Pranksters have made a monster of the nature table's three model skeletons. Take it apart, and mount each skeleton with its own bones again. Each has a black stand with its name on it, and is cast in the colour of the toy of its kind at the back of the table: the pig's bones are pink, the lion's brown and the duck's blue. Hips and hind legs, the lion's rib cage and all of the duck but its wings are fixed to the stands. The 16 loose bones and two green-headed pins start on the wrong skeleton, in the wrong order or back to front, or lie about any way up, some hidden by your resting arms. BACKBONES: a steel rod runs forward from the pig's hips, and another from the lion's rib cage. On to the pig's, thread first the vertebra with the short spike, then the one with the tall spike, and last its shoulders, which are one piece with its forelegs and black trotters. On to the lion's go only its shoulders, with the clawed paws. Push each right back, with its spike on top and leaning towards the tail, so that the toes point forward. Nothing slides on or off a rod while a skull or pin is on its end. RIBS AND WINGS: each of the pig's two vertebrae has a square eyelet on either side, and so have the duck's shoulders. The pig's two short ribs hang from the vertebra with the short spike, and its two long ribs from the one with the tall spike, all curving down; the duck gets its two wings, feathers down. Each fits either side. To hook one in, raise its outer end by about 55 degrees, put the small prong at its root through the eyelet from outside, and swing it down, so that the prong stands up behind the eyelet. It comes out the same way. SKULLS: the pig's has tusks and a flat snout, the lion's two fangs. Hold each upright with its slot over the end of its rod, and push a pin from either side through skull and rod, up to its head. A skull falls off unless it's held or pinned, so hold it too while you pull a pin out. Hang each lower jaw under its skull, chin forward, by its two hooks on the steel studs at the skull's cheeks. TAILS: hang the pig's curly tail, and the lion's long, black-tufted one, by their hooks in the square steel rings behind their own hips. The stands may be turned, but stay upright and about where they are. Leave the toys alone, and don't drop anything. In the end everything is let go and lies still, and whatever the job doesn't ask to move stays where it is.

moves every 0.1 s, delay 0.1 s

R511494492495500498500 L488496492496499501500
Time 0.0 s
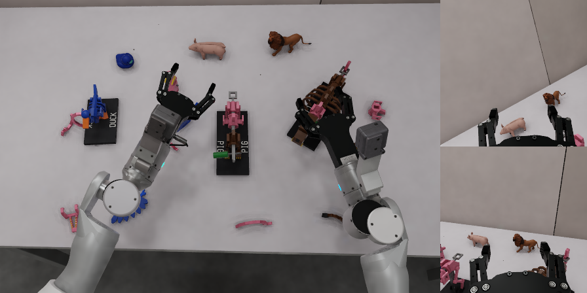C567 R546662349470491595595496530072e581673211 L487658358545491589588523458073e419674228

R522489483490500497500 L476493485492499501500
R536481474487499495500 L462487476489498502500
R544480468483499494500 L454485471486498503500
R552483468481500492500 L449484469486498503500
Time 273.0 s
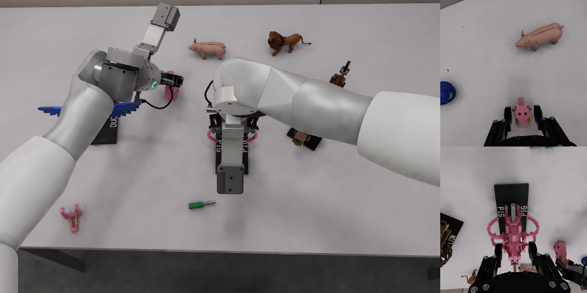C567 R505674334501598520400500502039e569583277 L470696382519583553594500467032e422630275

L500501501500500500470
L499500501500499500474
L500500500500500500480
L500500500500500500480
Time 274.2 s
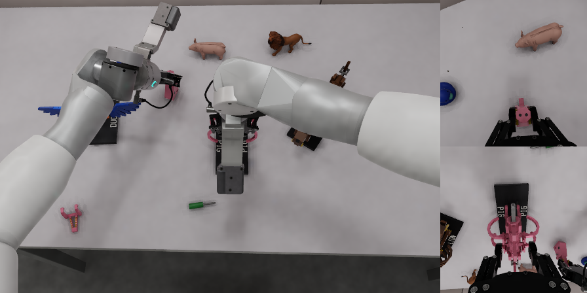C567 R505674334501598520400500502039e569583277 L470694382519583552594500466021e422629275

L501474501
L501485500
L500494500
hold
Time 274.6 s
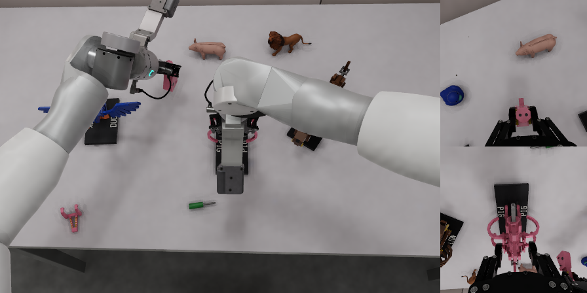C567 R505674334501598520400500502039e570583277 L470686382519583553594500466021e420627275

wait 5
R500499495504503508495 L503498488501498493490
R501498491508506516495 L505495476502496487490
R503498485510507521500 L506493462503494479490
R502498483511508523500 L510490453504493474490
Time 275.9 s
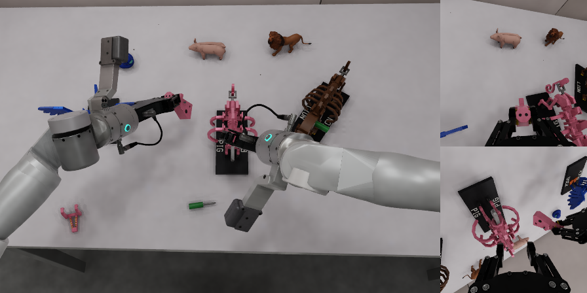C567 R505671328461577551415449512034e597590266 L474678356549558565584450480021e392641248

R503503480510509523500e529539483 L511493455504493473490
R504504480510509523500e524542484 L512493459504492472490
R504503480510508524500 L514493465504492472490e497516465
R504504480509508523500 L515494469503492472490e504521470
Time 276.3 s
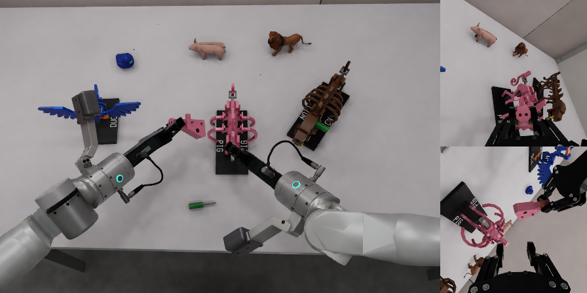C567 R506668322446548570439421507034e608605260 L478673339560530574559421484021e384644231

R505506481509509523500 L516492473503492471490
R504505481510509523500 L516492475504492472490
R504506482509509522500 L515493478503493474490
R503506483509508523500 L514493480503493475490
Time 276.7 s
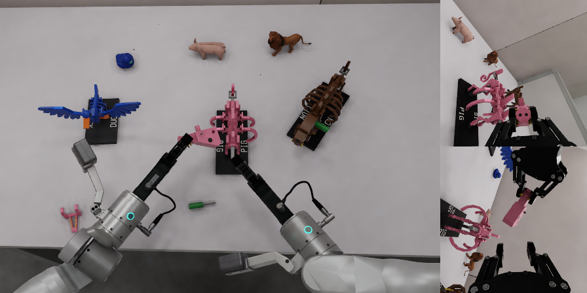C567 R507667315445514582470405496034e609624254 L484668329557501582524404484021e388654221

R503506486508507520500 L510495485503494481490
R504507488506507517500 L508499489501496486490
R499503498504505512500e490534482 L503500495500498493490
R495503507502503507500e489523490 L501501498
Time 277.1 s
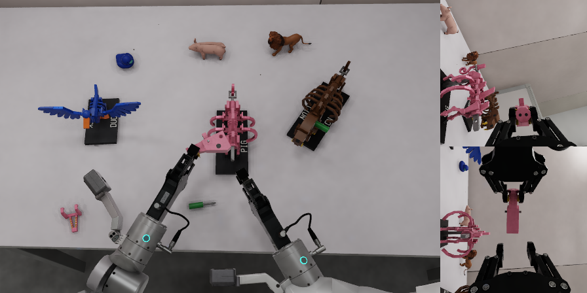C567 R507666310452488587497401484034e605642248 L488665323550485585500402482021e395662216

R495500512501502503500
R495500511
R497499506
R499499503
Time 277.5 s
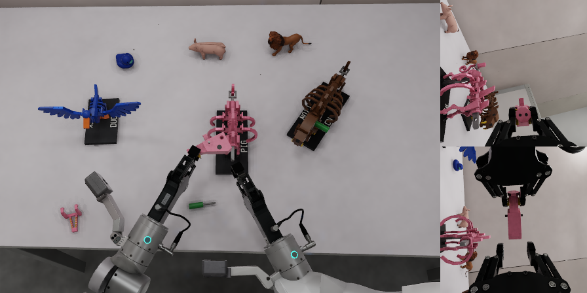C567 R505667314455485588500401483034e602647246 L488665323549485586500401483021e396663215

hold
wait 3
R497498506
R494497511
R495496510
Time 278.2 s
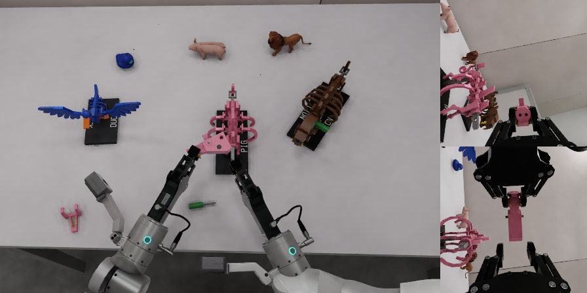C567 R504666316455485588500401483034e601647247 L488665323549485586500402483021e396663215

R496497509
R496498508
R496498507
R498499505e497505498
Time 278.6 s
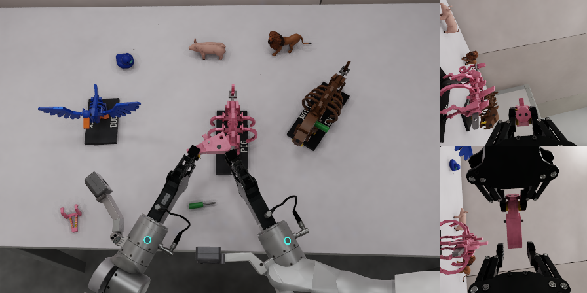C567 R503665319455485588500401483034e600647249 L488665323549485586500402483021e396663215

R498499505e497505497
R498501505
R497500505
R498500503500501500491
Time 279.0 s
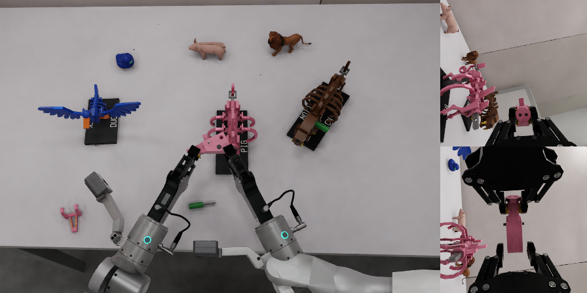C567 R502665322455485588500401483034e599648249 L488665323549485586500402483021e396663215

R499499502500501500491
R500500501500500500469
R501500501500500500473
R501500500500500500479
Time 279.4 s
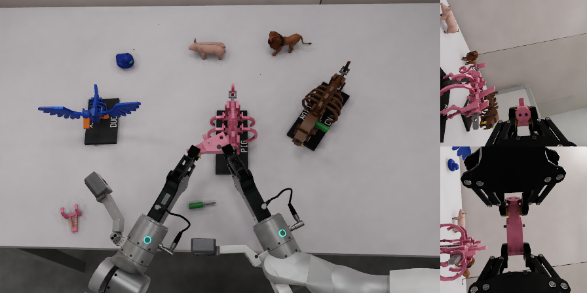C567 R501665322455485588500401483022e598648250 L488665323549485586500402483021e396663215

R501500500500500500479
R501500500500500500479
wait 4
L500500500500500500514
L500500500500500500512
L500500500500500500510
hold
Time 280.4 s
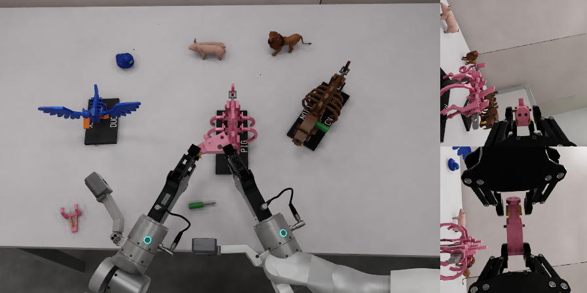C567 R501665322455485588500401483022e598648250 L488665323549485586500402483031e396663215

hold
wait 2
L494502489
L488504477
L485507472
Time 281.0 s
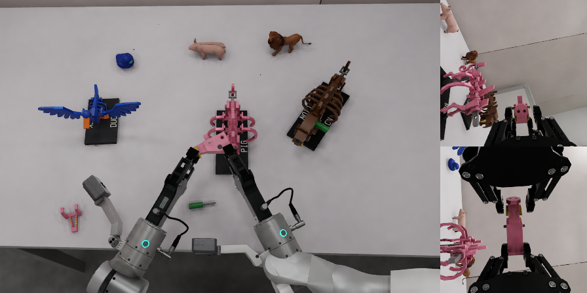C567 R501665322455485588500401483022e598648250 L486666320549484586499402482032e394662213

L485507471
L491505483
L497502495
hold
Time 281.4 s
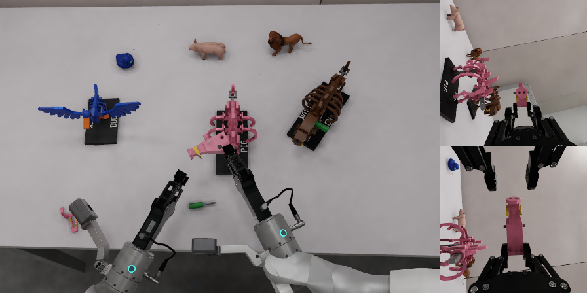C567 R501665322455485588500401483022e598648250 L482668312549485586499401483032e389657208

hold
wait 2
R513498501496504502490 L498507499506505507491
R525497502492508505490 L497513497511510515491
R543496502487513508490 L494521498513512520493
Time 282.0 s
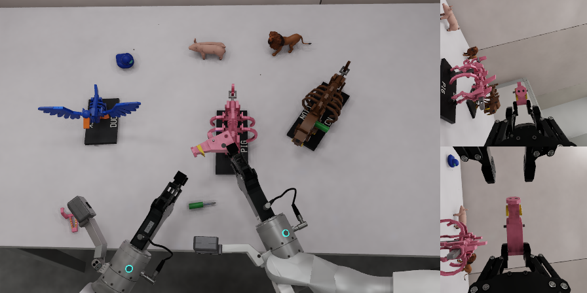C567 R505664323459487590502401487022e600648248 L481668311555482582505403476027e388655209

R556495501483517511490 L494521498515513520500
R562498500481519513490 L493523499516513521500
R564501499481519514490 L493523499516513521500
R565509497482518514490e519501458 L492522499515514521500
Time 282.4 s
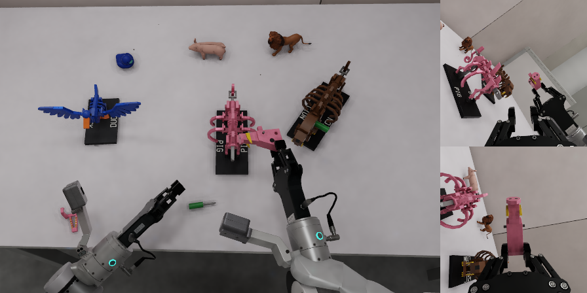C567 R528664323484506599519402509022e608647237 L480676309574483565524416451023e384650214

R565515496482518515490e516501458 L492522500515514521500
R564525494482519515490 L492521500516513521500
R563525494484519514490 L492521500516513521500
R563525491484518515490 L492521500515513521500
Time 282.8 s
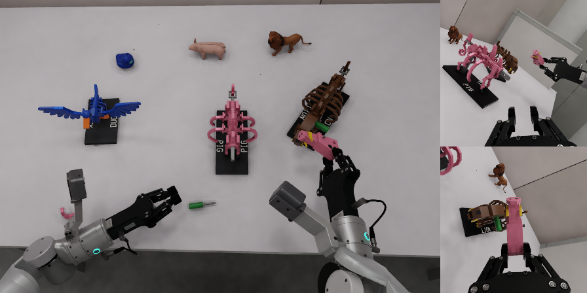C567 R554672321506531595545414525022e614646221 L478685307590495544533441426023e383648220

R564521489486518516490 L492520500515513520500
R559515486488517515490 L492520500516513520500
R555510484490515514490 L492520500516513520500
R543504486493512511490e517466483 L494518500515513520500
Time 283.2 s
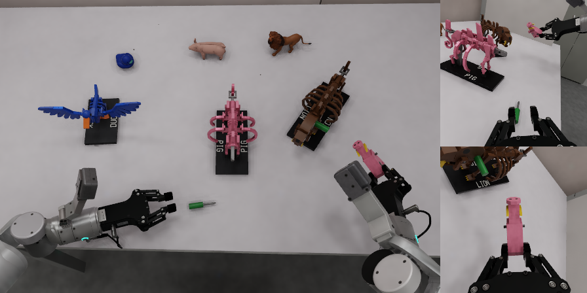C567 R579680315518553583571434526022e619640209 L475695306595515526529471409023e383646226

R535502487495509508490e515465489 L494517500515513519500
R526499490496506507490 L497514501513511515500
R521500490496505506490 L501512502510508512500
R529496486496508509490 L509509502505504506500
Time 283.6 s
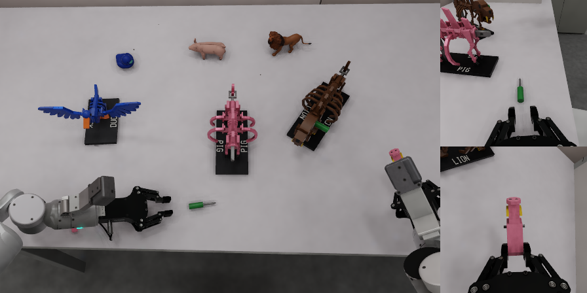C567 R592681310521561576582447521022e624628202 L473702305593535515517497401023e384644231

R538493481495511513490 L514505503
R541484479496510514490 L509504501
R542479478497511515490e482516446 L503502500
R532476485500509511490
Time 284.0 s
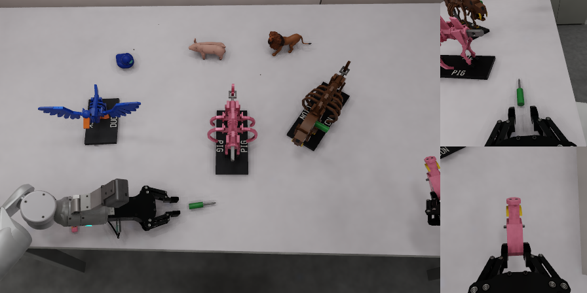C567 R605677302517569570593465513022e623624189 L476704306592537514515500401023e385645233

R520477492502505508490
R513479494502503507490
R512479495501503507490
R515472500503502511490e499494493
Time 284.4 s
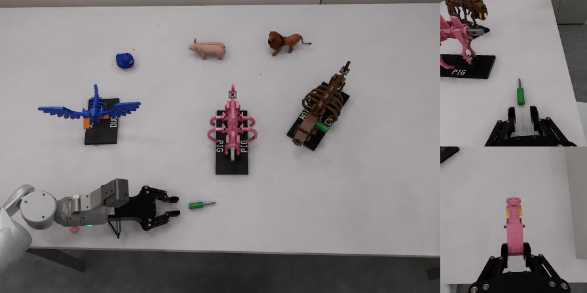C567 R613668298513571570597477505022e618627179 L476704306592537514515500401023e385645233

R519464506505502514490e501491495
R518470514505501511490
R512477522506498509490
R506485519505497507490
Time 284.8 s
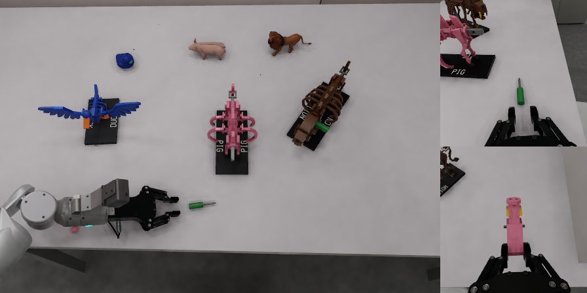C567 R619657302501567574600494504022e618625178 L476704306592537514515500401023e385645233

R505489514503498505490
R502495508501499503490e505490505
R501497504e503492501
hold
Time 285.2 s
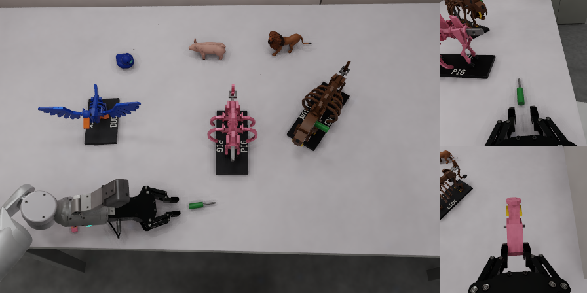C567 R620653306495564577600500506022e620623181 L476704306592537514515500401023e386645233

hold
hold
L507502502
L512504503
L510504502
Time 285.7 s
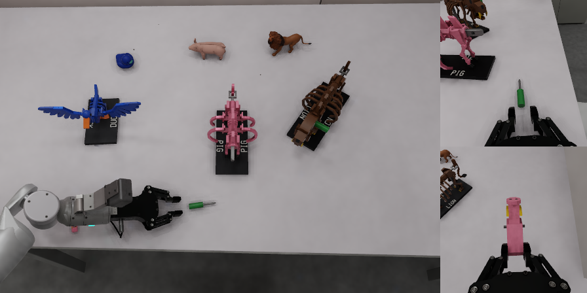C567 R620653306495564576600500506022e620623181 L478705306592537514515500401023e386646233

L507504502
L507504502
L507504502
L504503502
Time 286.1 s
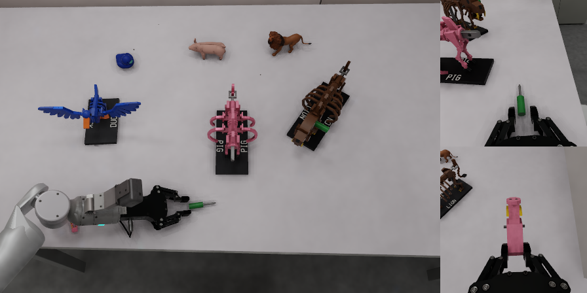C567 R620653306495564576600500506022e620623181 L482706307592537514515500401023e388648235

L504503501
L504503502
L505503501
L503502501500500500493
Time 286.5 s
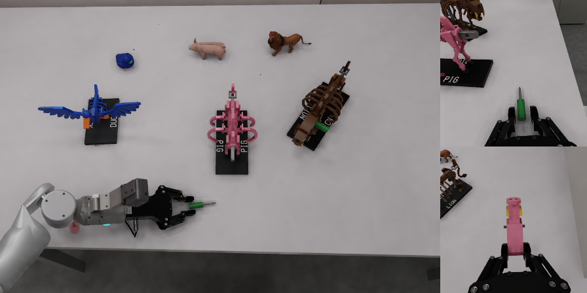C567 R620653306495564576600500506022e620622182 L484707307592537514515500401023e389649235

L501502501500500500493
L500501501500500500480
L500501500500500500483
L499501500500500500490
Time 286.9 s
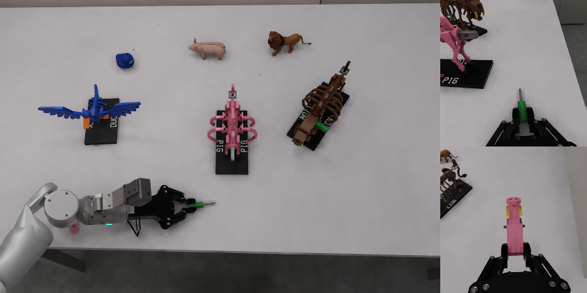C567 R620653306495564576600500506022e620622182 L485707307592537514515500401011e390649236

L499500500500500500490
L499500500500500500490
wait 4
L499491500
L499481501
L499475501
L500474501
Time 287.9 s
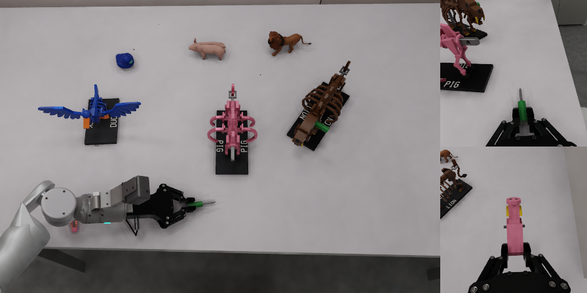C567 R620653306495564576600500506022e620622182 L485703307592537513514500401011e388648235

L500485501
L500494502
hold
hold
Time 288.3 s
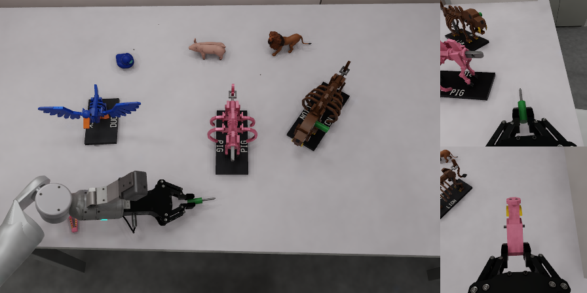C567 R620653306495564576600500506022e620623181 L485698307592537513514500401011e387646236

R487503501504498504490 L499495510503502501490
R475505502508496509490 L499491519506504501490
R459511501512492513490 L500484532510505501490
R449513502515489516490 L500480540513507501490
R448516499514486515490 L500478541513507501490
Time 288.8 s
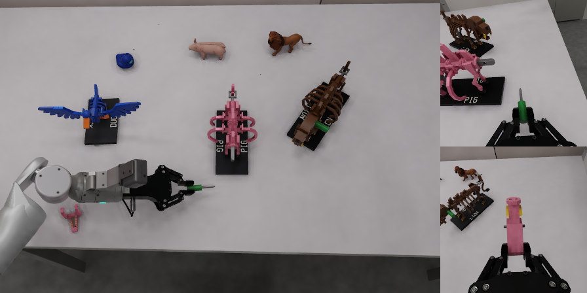C567 R608654309480549585598512516022e617626177 L485694315592537510507510401011e391646241

R454515500513484512490 L499481538511506501490
R465513500510486509490 L503486528508504500490
R474510500508489506490e500509506 L508490520506503500490
R475507501508488505490e501510509 L511495509503502500490
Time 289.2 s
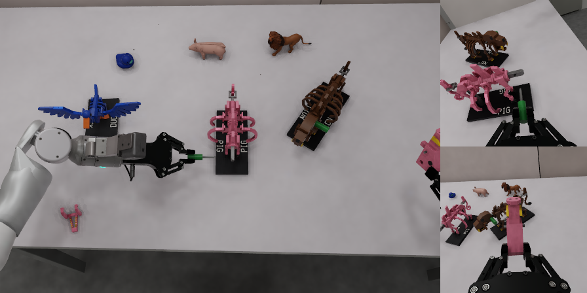C567 R590659309455528585589521540022e616628176 L486688328593536508499524403011e398646251

R473507502509487505490 L513498503
R467509503512482503490 L508501500
R460511502515477502490 L504500499
R461511503516476500490
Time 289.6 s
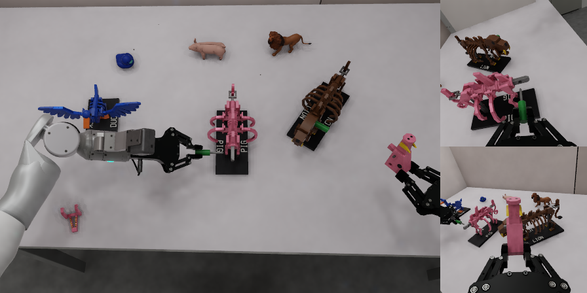C567 R577661310434511575575517564022e618632184 L489687330593536508498526403011e401646254

R463510503516476498490
R466508504516476496490
R468506505516477494490 Le498495502
R468504506517477494490 Le498494503
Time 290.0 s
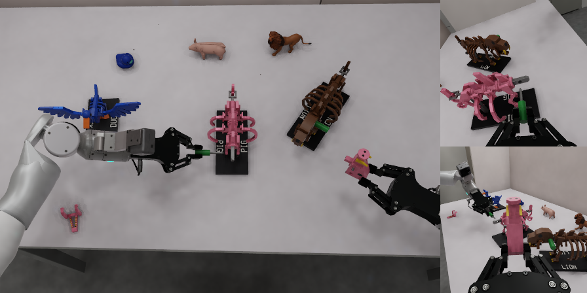C567 R561666309412501547547496588022e619639201 L490687330593536508498526403011e400646254

R468503506517477494490
R469503507517478493490
R469502507517478491490
R470502506517479489490e495490550
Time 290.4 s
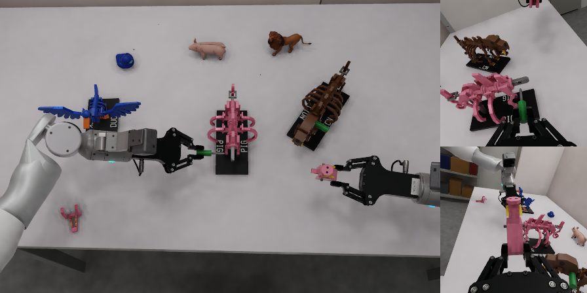C567 R548670310401506514512470595022e613649219 L490687330593536507498526403011e400645254

R472502506517480487490e504470551
R475506504516480483490
R475506503516481483490
R474504503517481483490
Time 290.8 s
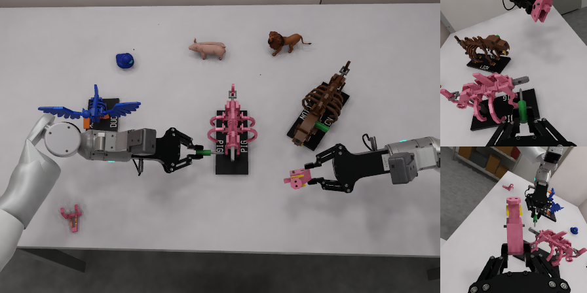C567 R537673311404527488476451584022e612642238 L490687330593536507498526403011e400645254

R474504503517481483490e490475537
R474502503517481483490
R475504503516481482490 Le498495502
R473502502516482483490 Le498494502
